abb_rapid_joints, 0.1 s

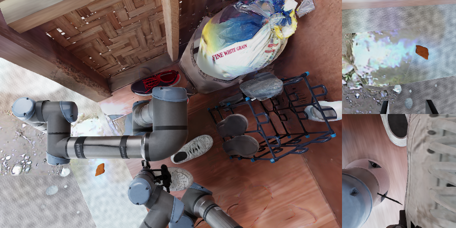R joints 32 -57 -119 -94 87 137, -17 89 292, 4 3 -100, -25 -97 -4, 6. L joints 66 -72 -115 -80 105 160, -311 420 274, -15 -22 -96, -5 -97 23, 43. Camera 143 207 1368, 3 7 -100, 90 -43 0
T_ROB_R: MoveAbsJ [32.5,-57.0,-118.6,-93.9,87.3,136.8], vmax, fine, tool0;
T_ROB_R: g_MoveTo 6.5;
T_ROB_L: MoveAbsJ [65.9,-72.1,-115.0,-80.2,105.0,159.9], vmax, fine, tool0;
T_ROB_L: g_MoveTo 43.1;

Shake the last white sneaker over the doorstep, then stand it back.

T_ROB_R: MoveAbsJ [8.2,-46.2,-128.8,-88.5,94.4,102.6], vmax, fine, tool0;
T_ROB_R: g_MoveTo 0.5;
T_ROB_L: g_MoveTo 43.6;
